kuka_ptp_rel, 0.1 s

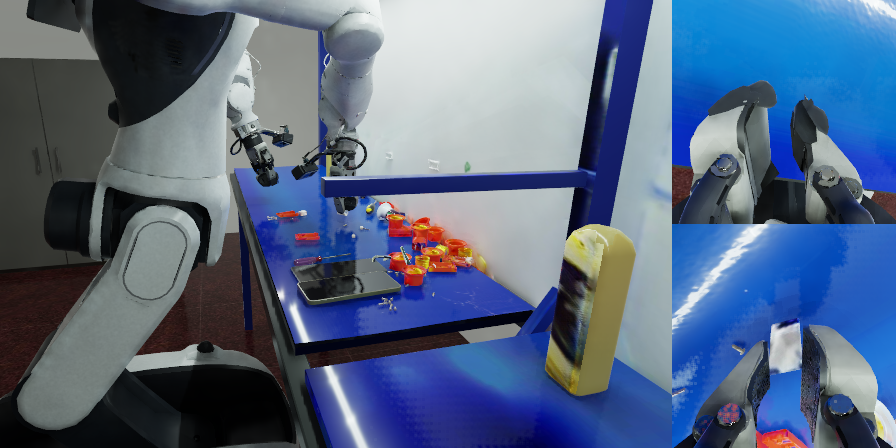R joints 0 -102 -34 -66 -31 -45 46, 339 96 33, 0 -1 -100, 69 73 0, 16. L joints -48 -23 113 -134 -45 13 28, 196 340 62, 39 -11 -92, 35 -90 25, 8. Camera 29 -947 324, 26 92 -29, 96 -27 1

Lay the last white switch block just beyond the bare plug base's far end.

R: PTP_REL {A1 0.43, A2 2.82, A3 0.27, A4 -4.46, A5 3.29, A6 6.45, A7 3.04}
R: GRIP(0.0)
L: GRIP(7.9)
